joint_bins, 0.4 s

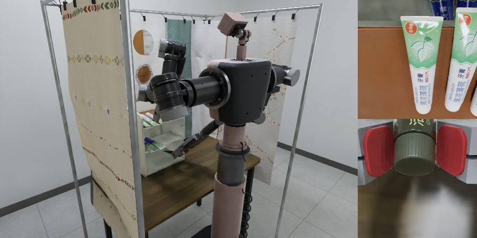R joints -84 106 41 -79 -29 58 49, 423 22 66, 65 23 -73, 16 -97 -17, 23. L joints -154 -112 -67 95 0 -140 -32, 402 120 364, 39 -1 -92, 4 100 1, 106. Camera -596 848 805, 72 -60 -34, -64 -77 0

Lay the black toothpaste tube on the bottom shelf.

129 130 131 135 127 122 128 53 128 128 128 128 128 128 128 254
